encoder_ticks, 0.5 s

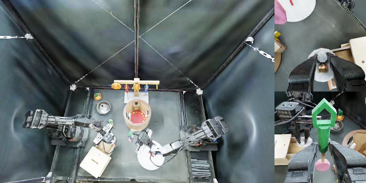R joints 24 -4 13 -70 52 85, -49 13 335, 44 83 -35, 88 -47 0, 18. L joints 3 -25 41 -31 47 54, -64 151 191, -36 -47 -80, -80 60 1, 16. Camera -204 -17 1252, 44 0 -90, 3 -100 1
2325,1998,2191,1248,2644,3019,18,2078,1768,2512,1698,2581,2666,16

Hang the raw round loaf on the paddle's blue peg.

2325,1998,2191,1248,2644,3019,0,2274,1782,2601,1243,2586,3164,0
